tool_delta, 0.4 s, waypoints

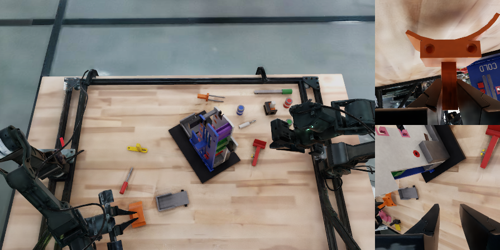R 246 822 321, -58 82 2, 82 58 -3, 19. L -176 972 151, 82 49 30, -24 -19 95, 13. Camera 1041, -1 90 43, 100 1 0

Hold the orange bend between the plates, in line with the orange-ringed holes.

R500500500500500500501 L505498503500500500487
